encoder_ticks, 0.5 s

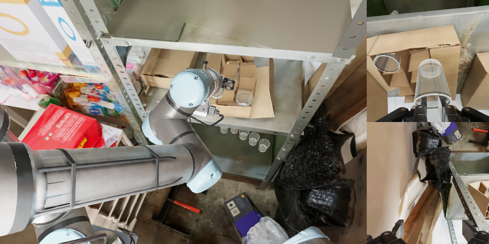R joints 44 -127 110 -94 -71 -41, 369 -368 435, 48 -2 -88, 3 100 0, 87. L joints 43 -79 128 -175 -64 -31, 567 65 167, 69 -8 -72, 12 99 0, 21. Camera 70 -7 782, 46 20 -86, 21 -97 -11
2552,600,3294,980,1242,1587,87,2538,1147,3499,61,1324,1693,21

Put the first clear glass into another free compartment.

2552,600,3294,980,1242,1587,87,2502,1173,3464,86,1344,1659,35
